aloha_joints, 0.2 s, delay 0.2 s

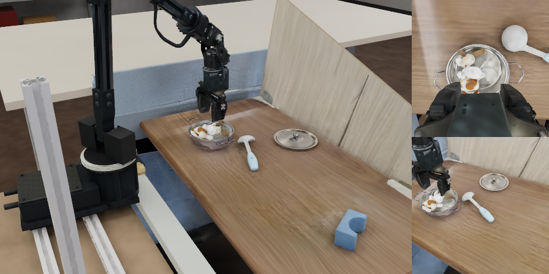R joints 28 4 28 3 55 20, 246 126 76, 1 1 -100, 9 -100 -1, 52. Camera -90 -612 448, 35 81 -47, 91 -40 0
[0.481, 0.077, 0.494, 0.056, 0.952, 0.347, 1.00]

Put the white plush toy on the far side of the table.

[0.517, 0.160, 0.499, 0.056, 0.871, 0.398, 1.00]
